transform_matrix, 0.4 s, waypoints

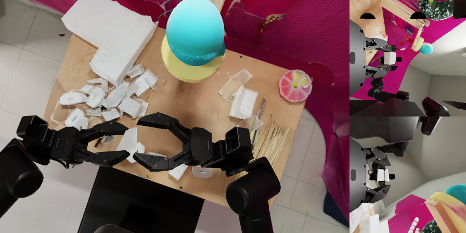R 253 52 271, -14 94 31, 86 27 -43, 75. L 233 78 249, 40 -89 23, -86 -28 42, 48. Camera 309 -18 749, 3 2 -100, 32 -95 0
right matrix: 0.487 0.862 -0.139 0.253 -0.207 0.269 0.941 0.052 0.848 -0.430 0.310 0.271; gripper: 0.075
left matrix: 0.309 -0.865 0.395 0.233 0.366 -0.275 -0.889 0.078 0.878 0.420 0.231 0.249; gripper: 0.048

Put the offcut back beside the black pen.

right matrix: 0.481 0.865 -0.145 0.251 -0.206 0.273 0.940 0.060 0.852 -0.422 0.310 0.275
left matrix: 0.309 -0.865 0.395 0.234 0.365 -0.276 -0.889 0.078 0.878 0.419 0.231 0.249; gripper: 0.038
